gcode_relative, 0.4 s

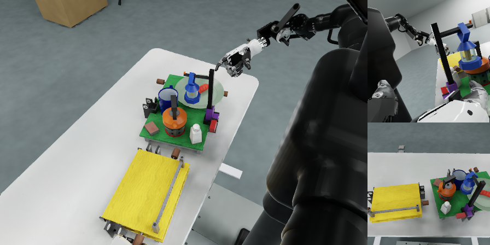R 320 -277 160, -15 99 5, 92 16 -35, 96, tips -15 88 202, -11 198 203, -29 117 165, -49 121 160, -70 124 156. L 297 320 32, 11 -56 -82, 98 20 0, 22, tips 20 108 206, 22 161 209, 30 114 157, 51 119 153, 72 124 149. Camera 112 398 697, 33 -55 -77, -86 -51 0

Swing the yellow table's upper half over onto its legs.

T2 G91 G1 X1.0 Y0.4 Z9.3 A0.1 B0.1 C0.1 S0.0
